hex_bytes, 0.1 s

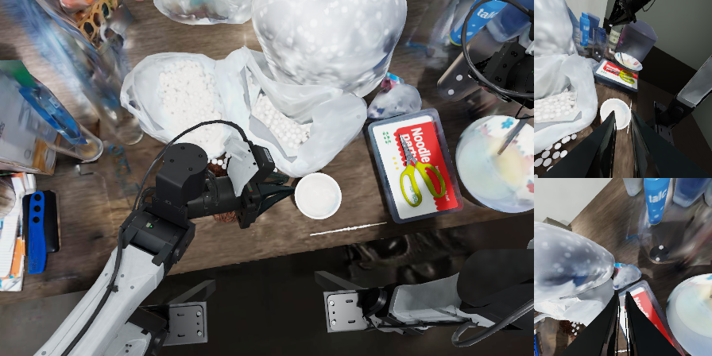R 365 536 290, -18 81 55, 90 37 -25, 10. L 32 571 99, 92 34 21, 34 -40 -85, 22. Camera 762, 1 98 19, 100 -1 0

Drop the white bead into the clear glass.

89884785A7778747D8E9280580A807800800800C5A
